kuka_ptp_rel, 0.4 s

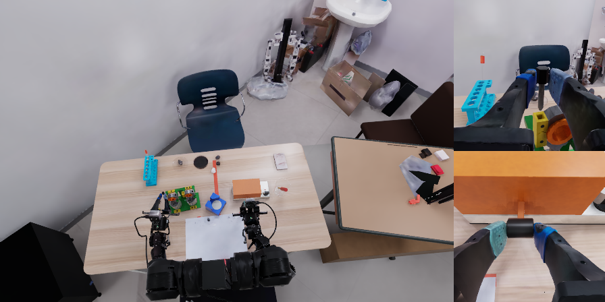R joints -1 19 -31 70 30 -22 2, 332 -157 52, 86 -4 -51, -4 -100 0, 24. L joints 1 -20 -3 59 -10 -19 -47, 363 238 204, 95 -16 26, -16 -99 0, 12. Camera -42 -37 1251, 50 -3 -87, -11 -99 -2

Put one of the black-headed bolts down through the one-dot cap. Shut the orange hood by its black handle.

R: PTP_REL {A1 0.25, A2 0.00, A3 0.00, A4 -0.13, A5 -0.04, A6 0.00, A7 -0.92}
R: GRIP(46.2)
L: PTP_REL {A1 0.03, A2 -0.01, A3 -0.01, A4 0.06, A5 -0.01, A6 0.02, A7 0.04}
L: GRIP(0.0)
